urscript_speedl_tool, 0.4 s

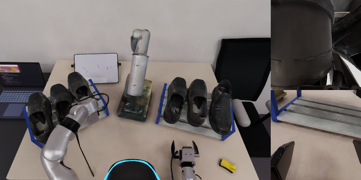R 252 782 279, 9 22 97, 99 -15 -6, 86. L -239 633 414, -49 66 57, -80 -7 -60, 7. Camera 837, 2 79 61, 100 -2 0

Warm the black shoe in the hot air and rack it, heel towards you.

speedl(in_tool([0.000, 0.000, 0.000, 0.00, 0.00, 0.00]), a=5) # right
rq_move(1) # right
speedl(in_tool([0.019, -0.001, 0.017, 0.00, 0.00, 0.01]), a=5) # left
rq_move(255) # left
